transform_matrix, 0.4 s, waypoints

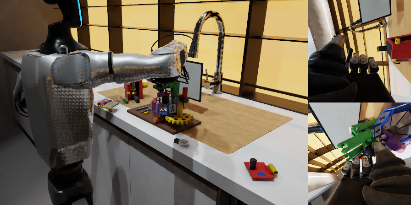R 356 -2 144, 54 21 -82, 21 -97 -11, 27, tips -6 -75 142, -5 -118 143, 3 -82 91, 19 -84 92, 32 -91 85. L 318 247 205, 61 -72 35, 69 69 21, 32, tips -4 79 139, -3 126 141, 6 89 85, 19 95 84, 32 100 78. Camera -221 -670 378, 60 73 -33, 77 -64 0
right matrix: 0.816 0.210 0.539 0.356 0.113 -0.971 0.209 -0.002 0.568 -0.109 -0.816 0.144; gripper: 0.027; thumb: -0.006 -0.075 0.142; index: -0.005 -0.118 0.143; middle: 0.003 -0.082 0.091; ring: 0.019 -0.084 0.092; little: 0.032 -0.091 0.085
left matrix: 0.388 0.694 0.607 0.318 -0.114 0.689 -0.715 0.247 -0.915 0.209 0.347 0.205; gripper: 0.032; thumb: -0.004 0.079 0.139; index: -0.003 0.126 0.141; middle: 0.006 0.089 0.085; ring: 0.019 0.095 0.084; little: 0.032 0.100 0.078

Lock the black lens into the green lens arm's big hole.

right matrix: 0.816 0.201 0.542 0.357 0.106 -0.974 0.202 -0.001 0.568 -0.108 -0.816 0.146; gripper: 0.033; thumb: -0.007 -0.074 0.142
left matrix: 0.389 0.693 0.607 0.318 -0.114 0.690 -0.715 0.247 -0.914 0.209 0.347 0.205; gripper: 0.036; thumb: -0.004 0.080 0.139; index: -0.003 0.126 0.140
